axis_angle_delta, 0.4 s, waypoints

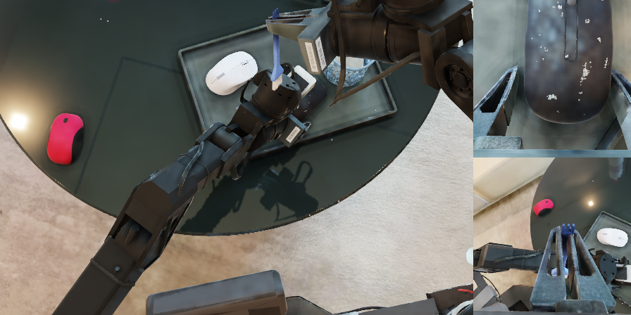R 391 -109 444, 47 71 -52, 62 -69 -38, 6. L 412 -160 19, 36 -48 -80, -80 -60 -1, 76. Camera 100 -3 1081, 22 -4 -97, -20 -98 0

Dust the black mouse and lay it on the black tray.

right position: 0.0 0.0 0.0; rotation: 0.34 -0.71 0.61 0.1; gripper: 0.0
left position: -0.1 -0.3 0.5; rotation: -0.71 -0.52 -0.48 1.0; gripper: 7.7
